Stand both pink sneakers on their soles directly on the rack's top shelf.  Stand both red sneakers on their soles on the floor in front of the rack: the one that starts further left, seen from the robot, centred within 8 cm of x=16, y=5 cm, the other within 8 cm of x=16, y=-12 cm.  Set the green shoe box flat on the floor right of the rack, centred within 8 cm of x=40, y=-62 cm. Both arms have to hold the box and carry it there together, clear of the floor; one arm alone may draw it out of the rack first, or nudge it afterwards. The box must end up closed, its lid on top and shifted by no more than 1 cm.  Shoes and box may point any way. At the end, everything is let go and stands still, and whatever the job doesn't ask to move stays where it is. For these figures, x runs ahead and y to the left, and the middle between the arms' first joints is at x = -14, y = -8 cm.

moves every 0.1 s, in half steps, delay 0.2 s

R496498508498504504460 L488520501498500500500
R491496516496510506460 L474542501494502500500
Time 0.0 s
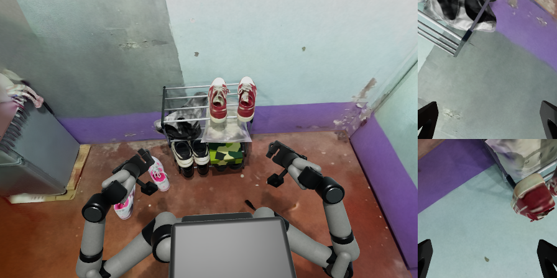C557 R563690359494563578414457528089e601717266 L431687350496560580420546462089e405719255

R485496519496512506471 L466554500492502500500
R485498517496510506491e510494531 L466552500494502498500e518534491
R487498517496510504500e508494532 L468550502496502498500e518536495
R487492517496512506500 L466546500496500500500
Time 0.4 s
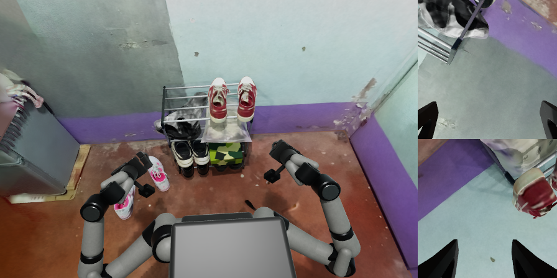C557 R560689362495565576419453535045e603714269 L426697350498564577419544461089e407722253

R489490517498512506500 L468544500
R487498517496510504500 L468550502496502498500
R487500517494512504500 L468550500494502498500
R485498517494512504500 L466548500494502498500
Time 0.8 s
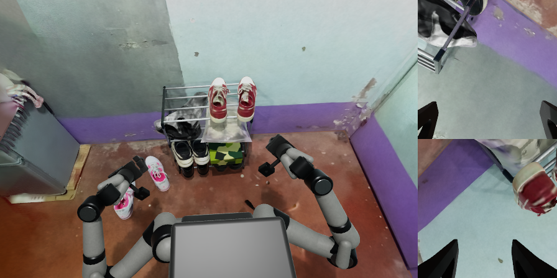C557 R558688366498566575425449542045e604711274 L420706351498566575418541461089e410727251

R485498517496510506500 L466550500494502498500
R487498517496510506500 L466550498494500498500
R487498517496512506500 L468550498494500498500e514528507
R485498517494512504500 L468552498494500498500e513530511
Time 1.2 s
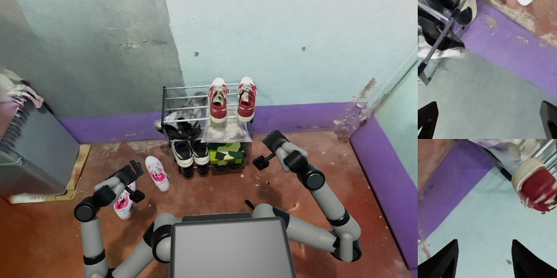C557 R556687370500568573432446550045e606706279 L413716352499570572417540460089e412730250

R485498517494510504500 L464546500496496500500
R485498517496510504500 L464544498496496498500
R487496517496512506500 L470548499496498496500
R487496517494512506500 L468546498496496496500
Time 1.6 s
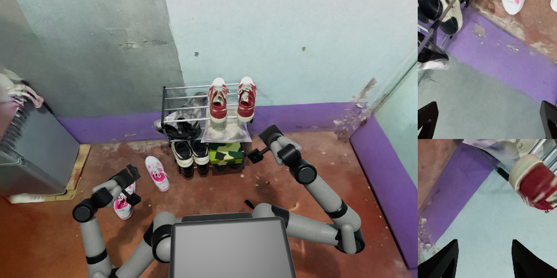C557 R553686374502571571439445557045e607700284 L407728351499573568418538458089e414734251

R489496517494510506500 L470548499496496496500e517530513
R489492519496510506500 L470548497496494496500e519532515
R489494519496512506500 L466548494496490496460
R487494517496512506500 L468550494496490496460
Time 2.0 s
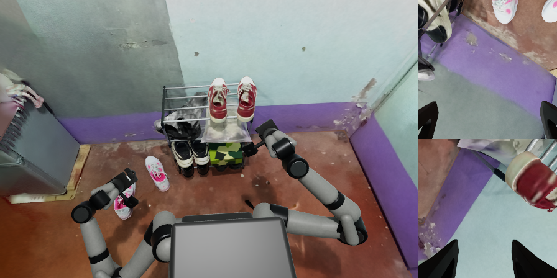C557 R551685378504573568446444563045e607694289 L402738351500576565420539455089e417738252

R489494517496512506500 L470552495496490494470
R489494517496512506500 L472548495496490492491
R489494517494512508500 L474550493496488492500
R487494517494510508500 L476552491496488492500
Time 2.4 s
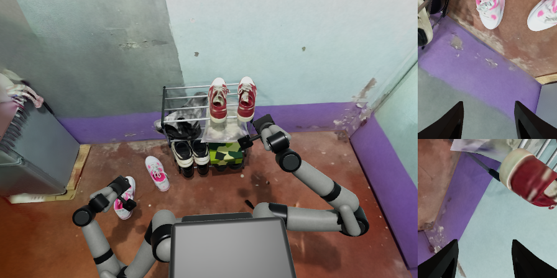C557 R548684382506575566455443569045e606687295 L395748349497578562425539447044e421743253

R487494517494510506500 L476552491497486490500
R487496517496512506500 L474550491497484490500
R487496517496512508500 L476550491497484490500
R487494517496510508500 L476552491497482490500
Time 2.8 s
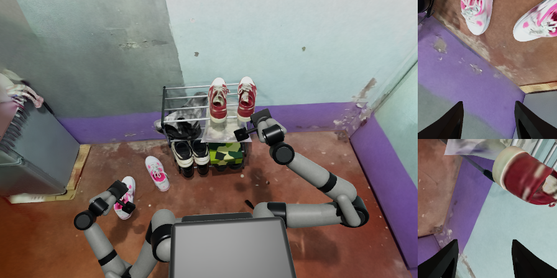C557 R546683386507577563464443574045e604681300 L390759347495581558432540439044e425747253

R487494517494510508500 L479552489497482490500
R485494517496512506500 L479552489497480488500e518510495
R485494517496512506500 L477552489497478488500e516508495
R483494517496510508500 L479554487495480490500
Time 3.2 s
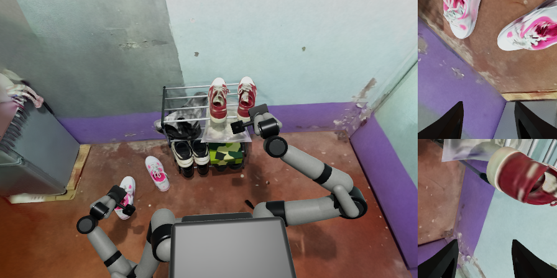C557 R544682390508580560473444578045e601675305 L385769345493583555443542430044e429750254

R485494519496510508500 L479558485495480488500
R485494519496510508500 L479556487497480488500
R487494519496512508500 L479556487497478488500
R487494519496512508500 L480552491497480490500
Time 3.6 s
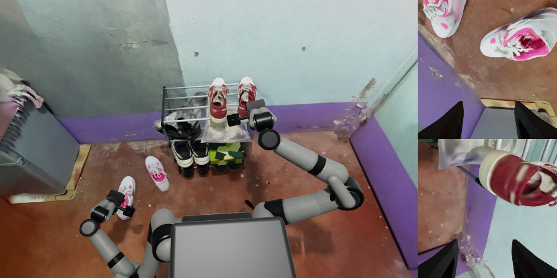C557 R541682393508582556482446582045e598669310 L380781341491586549455541420044e432752255

R485494517496510508500e477456513 L478552491497480490500
R485494517496510508500e476454509 L478552491497480488500
R485486517498512506500 L478552491497480488500
R485482519500512506500 L480552491497480490500
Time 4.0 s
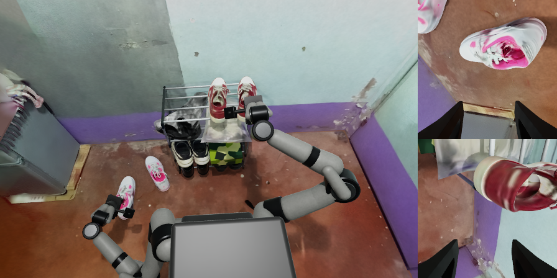C557 R539683397508586551492449586045e593664313 L376792339490589545470540414044e434754257

R485492517498510508500 L480552493499480490500
R487496517496510508500 L480554493499480490500
R489498517496510506500e473472511 L482550493497480490500
R489500515496510506500e476472509 L486540495499484490500
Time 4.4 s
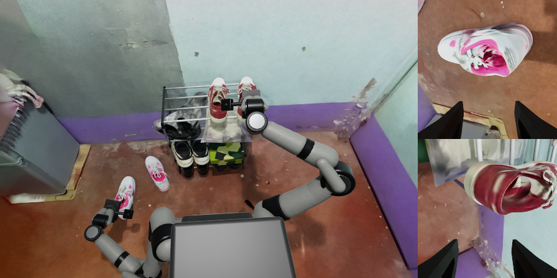C557 R536679401507586551501449586045e588658316 L371802336489591540484539409044e435755259

R492494510498508504500 L488532497498488492500
R494488506 L492518500500492496500
R496494504500504502500 L496514502500494498500
R496496504 L494516502500492496500
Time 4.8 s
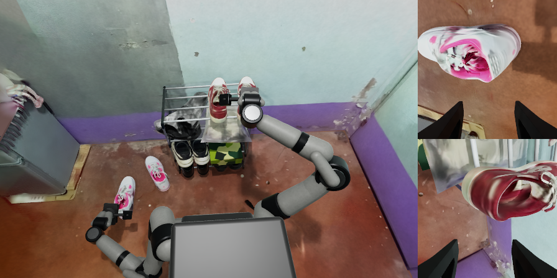C557 R535680404508587548507451587045e585655319 L368809334490592537494537407044e435756261

R496496506498504504500 L496520502500492494500
R496498504 L498518500500494496500
R496498504500504504500 L498514502500496496500
R496500502e492486498 L498516502500494496500
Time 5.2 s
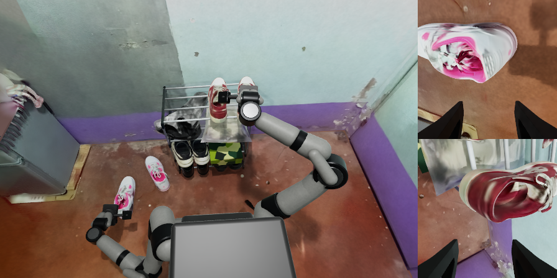C557 R534678405507588548510452587045e583654319 L367812333490593536498536407044e435756262

R498500504498504502500e490486498 L496516502500494496500
R498496502 L498508504
R498494500 L500504504
R500494500 L500502506
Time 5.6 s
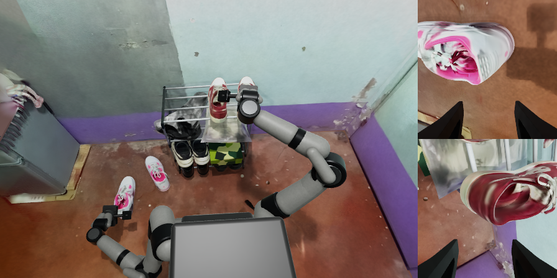C557 R533680406507588546512453588045e582653320 L366814333491593535502536407044e435756263

R500494498 L500502504
R500496498 L502502504
R500496498
hold
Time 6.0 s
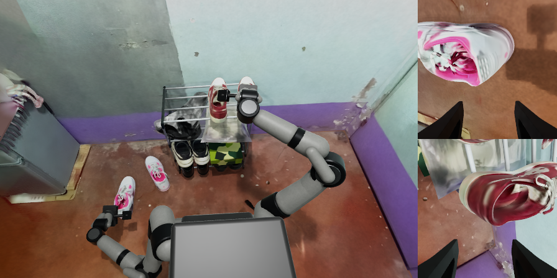C557 R533679406507588546513453587045e582653320 L366814333491593536502536407044e435756263

hold
hold
hold
R505514512492500502500 L495518512492498500500
